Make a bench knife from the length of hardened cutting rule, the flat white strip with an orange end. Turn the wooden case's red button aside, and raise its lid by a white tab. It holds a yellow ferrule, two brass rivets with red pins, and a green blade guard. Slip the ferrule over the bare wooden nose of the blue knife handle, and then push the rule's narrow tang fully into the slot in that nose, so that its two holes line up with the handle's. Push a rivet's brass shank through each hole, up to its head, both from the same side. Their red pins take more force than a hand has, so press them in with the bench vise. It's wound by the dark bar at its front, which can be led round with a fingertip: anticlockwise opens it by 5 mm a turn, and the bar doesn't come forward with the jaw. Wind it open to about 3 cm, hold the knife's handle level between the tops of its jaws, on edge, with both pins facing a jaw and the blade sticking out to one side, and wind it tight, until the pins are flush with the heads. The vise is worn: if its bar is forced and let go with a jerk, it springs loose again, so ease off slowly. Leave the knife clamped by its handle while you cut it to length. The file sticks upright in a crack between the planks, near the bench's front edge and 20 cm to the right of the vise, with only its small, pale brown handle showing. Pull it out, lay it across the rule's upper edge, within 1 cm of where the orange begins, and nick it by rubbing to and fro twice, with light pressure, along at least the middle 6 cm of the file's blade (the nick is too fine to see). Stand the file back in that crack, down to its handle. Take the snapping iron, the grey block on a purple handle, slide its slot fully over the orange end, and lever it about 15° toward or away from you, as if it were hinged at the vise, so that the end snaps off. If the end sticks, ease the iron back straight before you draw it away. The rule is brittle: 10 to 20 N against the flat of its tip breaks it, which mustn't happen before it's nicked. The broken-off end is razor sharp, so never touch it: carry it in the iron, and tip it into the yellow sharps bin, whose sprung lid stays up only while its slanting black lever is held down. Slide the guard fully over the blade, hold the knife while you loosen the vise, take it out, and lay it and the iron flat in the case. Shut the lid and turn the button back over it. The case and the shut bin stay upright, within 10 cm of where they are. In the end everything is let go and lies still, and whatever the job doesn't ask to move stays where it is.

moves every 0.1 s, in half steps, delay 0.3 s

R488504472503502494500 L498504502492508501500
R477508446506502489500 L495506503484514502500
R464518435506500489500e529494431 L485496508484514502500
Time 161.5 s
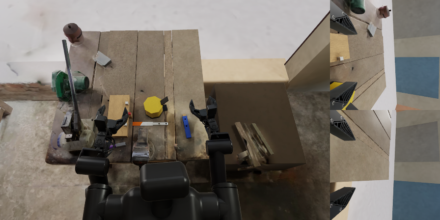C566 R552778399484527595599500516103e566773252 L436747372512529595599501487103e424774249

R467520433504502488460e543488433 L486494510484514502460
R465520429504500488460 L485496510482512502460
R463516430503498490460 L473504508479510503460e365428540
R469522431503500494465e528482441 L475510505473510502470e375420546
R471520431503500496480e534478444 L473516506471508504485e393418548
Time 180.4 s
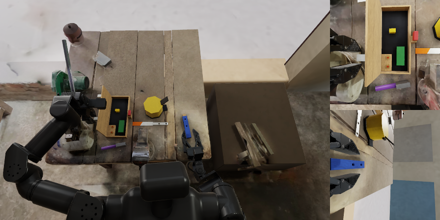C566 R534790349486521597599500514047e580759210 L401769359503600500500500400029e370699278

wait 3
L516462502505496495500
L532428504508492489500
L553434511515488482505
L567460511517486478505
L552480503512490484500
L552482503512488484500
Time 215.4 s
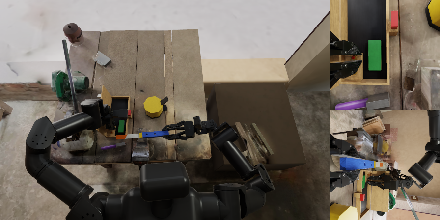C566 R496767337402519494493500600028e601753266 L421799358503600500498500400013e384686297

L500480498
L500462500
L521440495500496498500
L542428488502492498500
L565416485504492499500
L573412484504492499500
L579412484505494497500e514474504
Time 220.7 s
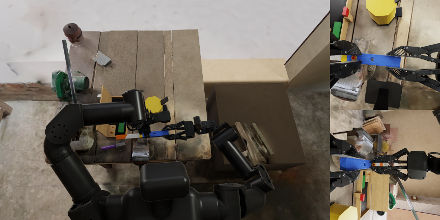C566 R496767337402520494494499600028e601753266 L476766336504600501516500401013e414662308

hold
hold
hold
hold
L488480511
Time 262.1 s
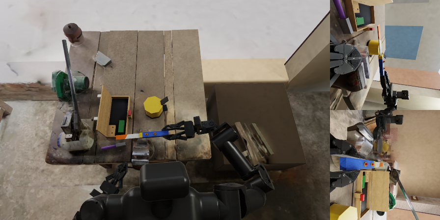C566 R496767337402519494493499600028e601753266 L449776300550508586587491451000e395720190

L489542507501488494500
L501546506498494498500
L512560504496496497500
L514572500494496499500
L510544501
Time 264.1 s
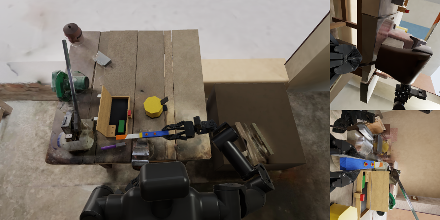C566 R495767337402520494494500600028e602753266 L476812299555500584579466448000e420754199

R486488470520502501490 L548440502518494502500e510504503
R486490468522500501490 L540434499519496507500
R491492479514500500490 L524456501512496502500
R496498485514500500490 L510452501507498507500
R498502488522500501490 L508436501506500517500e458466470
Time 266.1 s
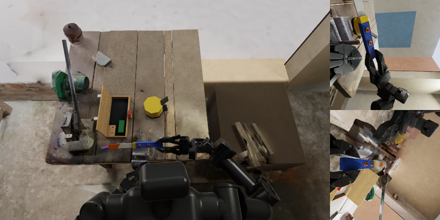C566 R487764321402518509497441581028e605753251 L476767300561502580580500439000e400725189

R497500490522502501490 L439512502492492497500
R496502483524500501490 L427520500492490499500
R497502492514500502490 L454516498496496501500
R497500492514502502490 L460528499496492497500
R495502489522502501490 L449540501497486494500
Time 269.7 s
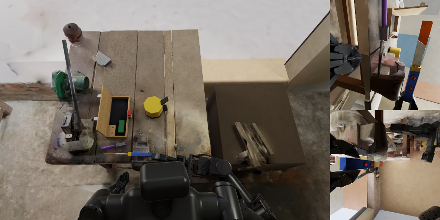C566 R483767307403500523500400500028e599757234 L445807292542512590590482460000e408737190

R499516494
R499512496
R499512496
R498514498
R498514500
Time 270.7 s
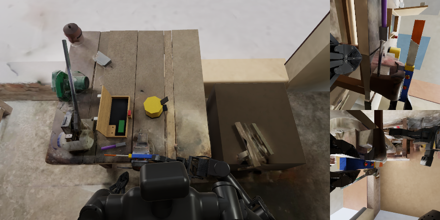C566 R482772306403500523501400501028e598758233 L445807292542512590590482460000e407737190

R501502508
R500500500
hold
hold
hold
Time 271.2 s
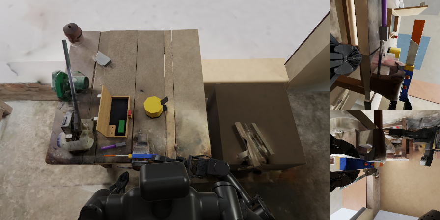C566 R482772306403499522501400501028e597758233 L445807292542512590590482460000e407737190

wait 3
R500506502
R500510500
R502514500498498500490
R502514500
R500512500
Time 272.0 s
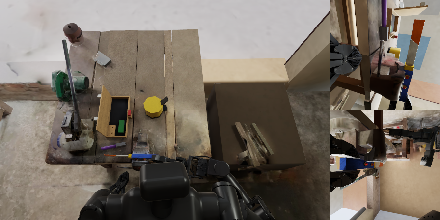C566 R482772306403500523500400500028e597758233 L445807292542512590590482460000e407737190

R500514500
R498514500
R498512500
R498506500
hold
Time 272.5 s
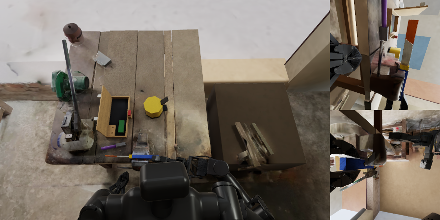C566 R482776306403500522500400501028e597758234 L445807292542512590590482460000e407737190

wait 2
L508496527502498500500
L517492557
L499450550508496501500
L478416529514496502500
L479404505510504503500
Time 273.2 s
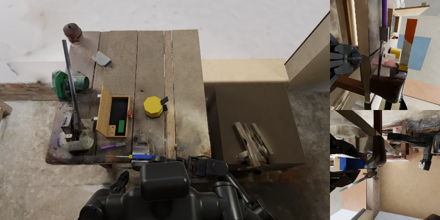C566 R482777306403500522500400501028e597759234 L446807295541513590590482461000e407737190

L488398498507510505500
L510390497505516507500
L527396494503520508500
L556408491505524511500e475428495
L574424490504524513500e489446492
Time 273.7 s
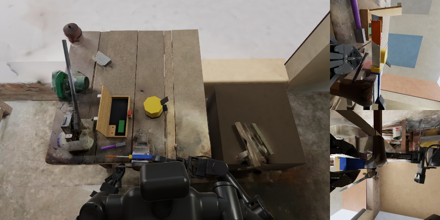C566 R482777306403500522500400501028e597759234 L443786302543507590590488458000e400727189

L575446494505518509500
L571464496505512505500
L569476495506510503500
L569484497508506501500
L571494499508504497500
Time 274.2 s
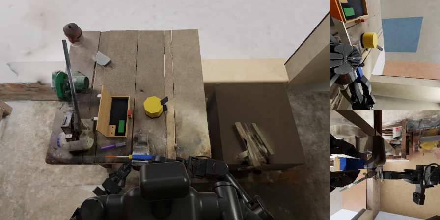C566 R482777306403500522500400501028e597759234 L458767300558508581582497442000e395714188

L570496501509502495500
L568510501509498491500
L564522501510496487500
L564528501508496487500
L554540501508494485500
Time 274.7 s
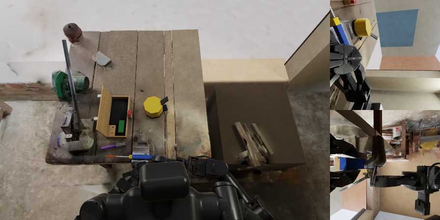C566 R482777306403500522500400501028e597759234 L476765299561503579579500439000e400723188

L546552500507492481500
L542560502505492480500
L528564504503492480500
L516570504501494478500
L510574503501496480500
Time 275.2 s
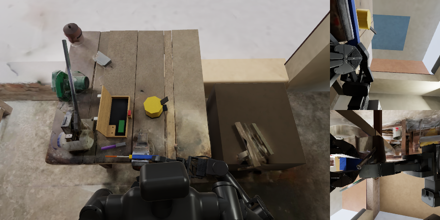C566 R482777306403500522500400501028e597759234 L490775298556489582582493443000e415741190

L503574506496500483500e510562562
L495574507492502485500e495552564
L493572505492504485500
L483568504487506492500
L473564504484508500500
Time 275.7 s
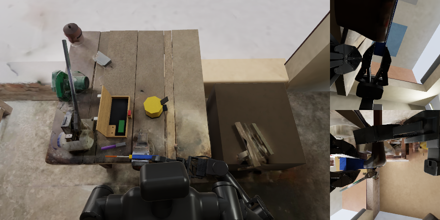C566 R482777306403500522500400501028e597759234 L491792298549481585582476447000e423756200

L464560501484510502500
L455554502483508508500
L447546501482506516500
L439538502484504516500
L431526501487500518500
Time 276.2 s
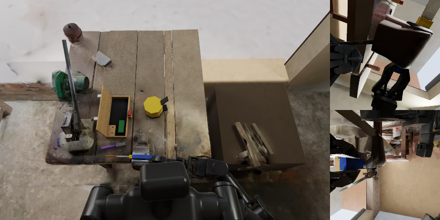C566 R482777306402500522500400501028e597759234 L484808299553490584578465447000e417760209

L427514502491498521500
L427508500493498519500
L429494501498494516500
L429478502500490514500
L431474503502488512500
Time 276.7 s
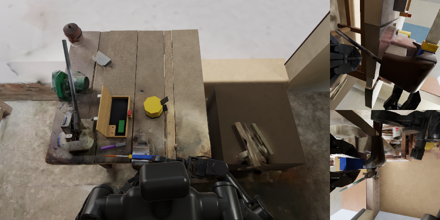C566 R482777306402500522500400501028e597759234 L469816300554509584582471451000e402752208

L429450502507486509500
L427426504511484506500
L441408502514490504500
L458400500512496502500e466434485
L480392499510506503500e454420498
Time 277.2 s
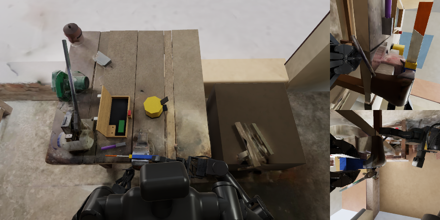C566 R482777306402500522500400501028e597759234 L451809300543513589589481460000e392741206

L494386497507512505500
L521388495505520507500
L542396492503524508500
L568412489505524511500
L586430488505524511500
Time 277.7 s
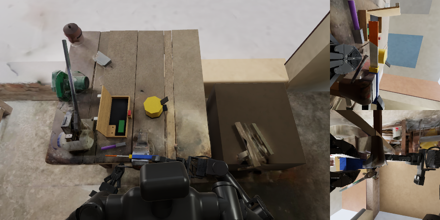C566 R482777306402500522500400501028e597759234 L443784302543507590590489457000e381724206

L584452489505518505500
L578468492506512503500
L573476496508510503500e512526487
L573484498510508497500e521550481
L573494500511502493500
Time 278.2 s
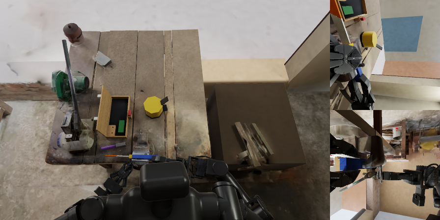C566 R482777306402500522500400501028e597759234 L460767300558509581582498442000e374711212

L572500502511502493500
L566512503510498489500
L564524503510494487500
L562530502510494485500
L550544505508492483500
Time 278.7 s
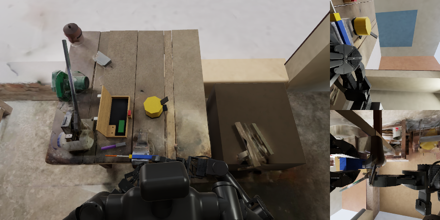C566 R482777306402500522500400501028e597759234 L478766299561502579579500439000e381725207

L540560503505492480500
L536566503503492480500
L524570503503494480500
L512576504499496480500
L505580507496498481500
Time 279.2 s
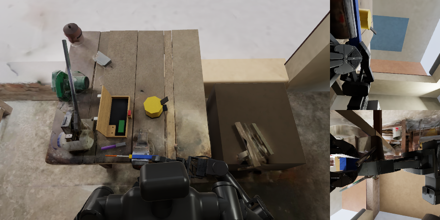C566 R482777306402500522500400501028e597759234 L490776298555487583582491444000e401746202

L499580510492500485500
L492580513489502488500
L488578513487504488500
L495548509493502495500
L483540508490504503500
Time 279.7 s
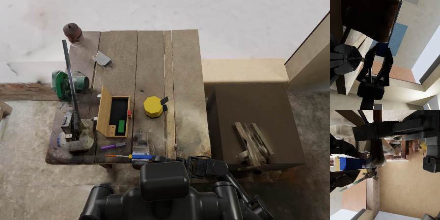C566 R482777306402500522500400501028e597759234 L491793298550480584580474446000e414760209

L461548505483506504500
L449560503481508507500
L467540502489506507500
L457530504490502511500
L441532506486500516500
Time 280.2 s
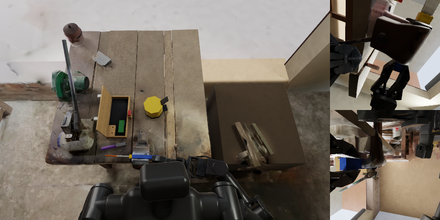C566 R482777306402500522500400501028e597759234 L486807300553489584577465447000e412762216

L422536508483498520500
L435522505490498517500
L447510505494498513500
L455502506498496512500
L455498506499494510500e477476491
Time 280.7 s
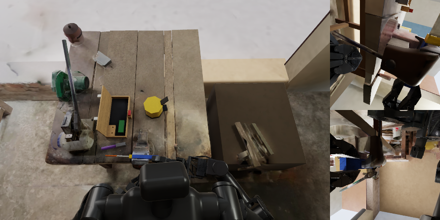C566 R482777306402500522500400501028e597759234 L474816300555506583580468449000e399756217

L455494506499494508500
L455490504501494508500
L471492504501496506500
L477490505501496504500
L477488507501496504500
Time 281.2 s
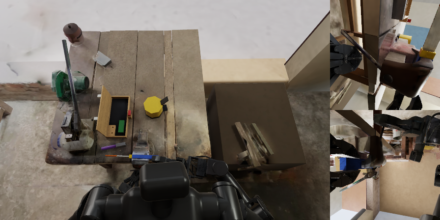C566 R482777306402500522500400501028e597759234 L463816300552513585584474453000e392750216

L479490505
L481490506504496503500
L481488507504494501500
L483488508
L481488507502496502500
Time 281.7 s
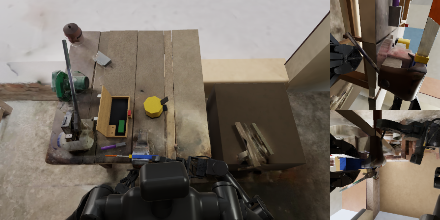C566 R482777306402500522500400501028e597759234 L459815300549515586586478454000e389747216

L479484507504494503500
L485488506
L491492507
L495492507
L495492507
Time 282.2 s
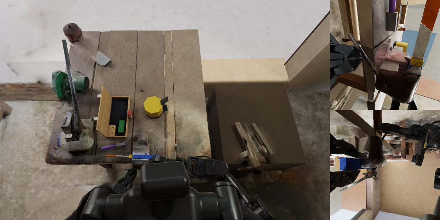C566 R482777306402500522500400501028e597759234 L455814300547515587588480457000e388745216

L495492507
L495492507
L495492507
L495494507
L501498506502500498500
L509502507500502498500
L513504506500502498500
L516506502501504496500
L518506500
L518506502500502498500
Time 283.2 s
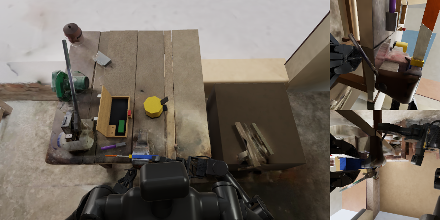C566 R482777306402500522500400501028e597759234 L456814301547515587587479456000e389746216

L520506503501504496500
L520506501
L518506502501502496500
L518504500499504496500
L518504500
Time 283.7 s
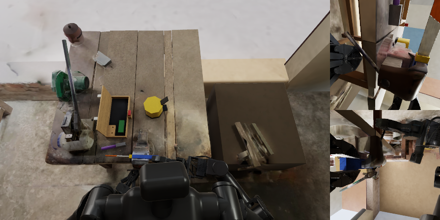C566 R482777306402500522500400501028e597759234 L460816301550514586586477454000e391748216

L520504501501502496500
L522500499503504494500
L520502499
L521502497501502494500
L525502493501502492500
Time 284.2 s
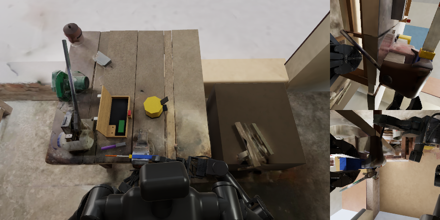C566 R482777306402500522500400501028e597759234 L465816301552512584584474452000e393751216

L517500480501502492500
L508498471501502494500
L503504474
L501504476
L499502478
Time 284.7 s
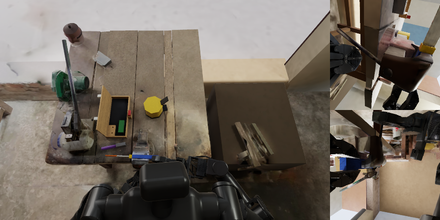C566 R482777306402500522500400501028e597759234 L469815299554507584581470450000e397753216

L497504479500502500500
L497504479
L496504481
L499502480
L498502482500502498500
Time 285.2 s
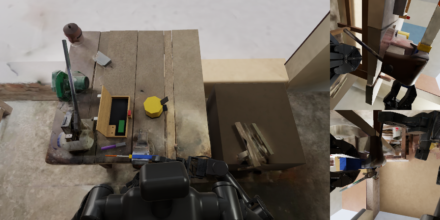C566 R482777306402500522500400501028e597759234 L467815295554506584581469450000e397753214

L500504486
L503506492
L505502497
L505502497
L505502497
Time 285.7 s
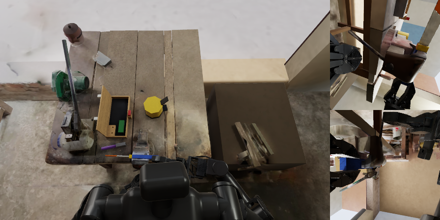C566 R482777306402500522500400501028e597759234 L466815291554506584581469450000e397752213

L505502497
L502502498
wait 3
R500500500500500500515 L473496490
R500500500500500500515 L446488481
R500500500500500500513 L431488474
R500504498500500500506 L456494480
R500504498 L455494486495508503500
R500504498 L441486486491514505500
R500504498 L437484487493516505500
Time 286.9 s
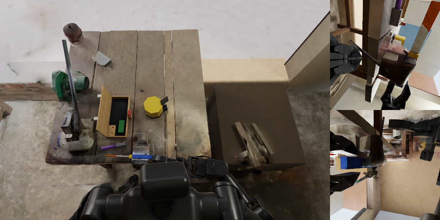C566 R482776306403499523501400501040e597759234 L457813289555505584580469449000e392748214

R500504498 L453486492489526507530e438440538
L460490499485532508530e434430556
R529502494498500500500 L463490507489530509524
R558504490494502499500 L477494505491526507509
R573506486492502497500 L483492508491522505500
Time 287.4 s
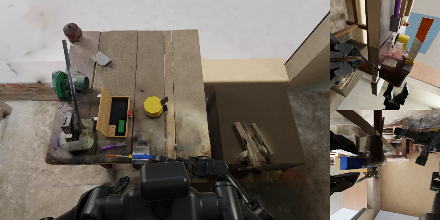C566 R482777306403499523501400501041e597758233 L444811286567514573573467440013e379737221

R544504488 L489494505494514503500
R537510497484506500495 L485494506491520505500
R544512502469512502495 L481496507487530506500
R552522507464516499500 L470492516486534510500
R548522506464516499500 L470490516486534510500
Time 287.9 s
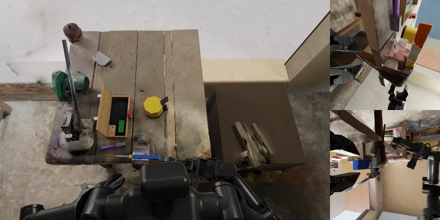C566 R494777304403500525501400507041e604751230 L439810287579524557561465429029e370724234

R546522504464514499500 L470488516488536511500
R546520506464514499500 L469486518488534511500
R544520506464512499500 L469482522488534511500
R540520505464512501500 L469480522490534513500
R537520507464512501500 L464472529492532515500
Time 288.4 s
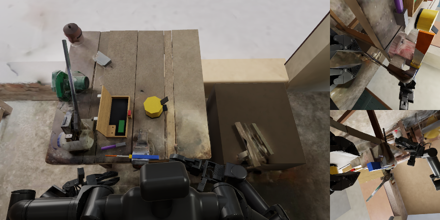C566 R506780307407509537506408538037e610743226 L432809288590536526541458419029e365711248

R535520509464510501500 L462466529494532517500
R529516510465508503500 L461456535499528520500
R523514511467506504500 L461448535501526522500
R515512506477504503500 L470460526502520516500
R511512506481502504500 L476456527508512515500
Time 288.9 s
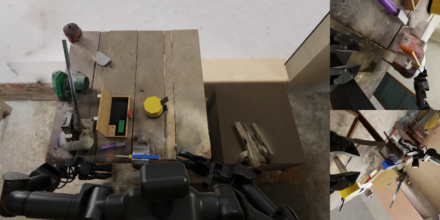C566 R516785310411520542514425565037e615735225 L423803293587549496522454414029e365698258

R511514508477502505500 L476448525512506518500
R511512512475502505500 L469438532513506522500
R505508507486500502500 L481460520508504513500
R503508506485500504500 L485458522511500512500
R505510511477500507500 L483448524514498514500
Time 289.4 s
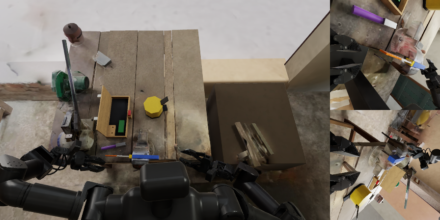C566 R521787313412525541520443579037e617733228 L415791300577563488518462409029e370679267

R506512515477500507500 L475436533520500519500
R502510516477500507500 L476436531520500519500
R500510518477500509500 L476436529520500519500e537430467
R500508518479498509500 L478436529520498519500e538436461
R498508518481498509500 L480440530518498517500
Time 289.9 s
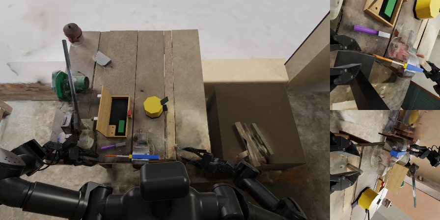C566 R522789316411527536524460588037e618733232 L409779306567574497522476405029e377662266

R496506516483500508500 L483450524514500516500
R496504514487500506500 L485460520513500512500
R497504510489498505500 L490468515509500509500
R497504508491498505500 L492476511507500507500
R495502505493500505500 L495480509505500507500e511486481
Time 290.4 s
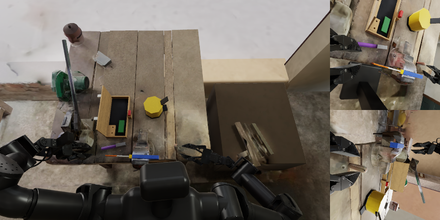C566 R522791321409526531526479594037e617737236 L404765313555583509525494404029e386648260

R497502504 L497488506
R497502506491498505500 L502492502
R495504509485498506500
R494506513485498506500
R494504511487498508500
